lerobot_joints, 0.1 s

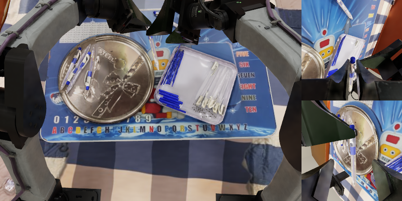R joints 17 113 85 -21 -39 31, 413 5 139, 29 75 -59, 15 -65 -75, 69. L joints -9 120 90 -25 40 -43, 454 47 121, 33 -71 -62, 18 -60 78, 11. Camera 53 8 733, 30 3 -95, 4 -100 -2
{"right_j1.pos": 17.4, "right_j2.pos": 113.2, "right_j3.pos": 84.6, "right_j4.pos": -21.3, "right_j5.pos": -39.1, "right_j6.pos": 30.9, "right_grip.pos": 79, "left_j1.pos": -9.2, "left_j2.pos": 119.9, "left_j3.pos": 89.9, "left_j4.pos": -24.7, "left_j5.pos": 40.1, "left_j6.pos": -42.7, "left_grip.pos": 13}

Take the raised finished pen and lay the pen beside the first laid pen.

{"right_j1.pos": 19.3, "right_j2.pos": 114.2, "right_j3.pos": 82.9, "right_j4.pos": -18.4, "right_j5.pos": -37.6, "right_j6.pos": 32.4, "right_grip.pos": 68, "left_j1.pos": -9.2, "left_j2.pos": 119.9, "left_j3.pos": 89.9, "left_j4.pos": -24.6, "left_j5.pos": 40.1, "left_j6.pos": -42.7, "left_grip.pos": 0}
